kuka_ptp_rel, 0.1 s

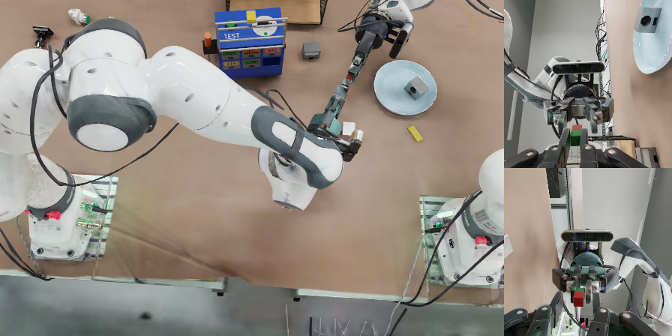R joints -10 51 32 -97 32 75 131, 332 -199 181, -92 39 0, 0 1 100, 34. L joints -71 43 -14 -103 120 101 -55, 297 -181 179, 92 -39 0, 0 -1 -100, 11. Camera -250 19 1061, 34 2 -94, 6 -100 0

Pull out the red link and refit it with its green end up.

R: PTP_REL {A1 0.06, A2 0.27, A3 -0.20, A4 0.74, A5 -0.01, A6 -0.43, A7 0.19}
R: GRIP(73.8)
L: PTP_REL {A1 0.44, A2 -1.17, A3 -1.34, A4 -0.39, A5 -4.35, A6 -0.01, A7 0.87}
L: GRIP(0.0)
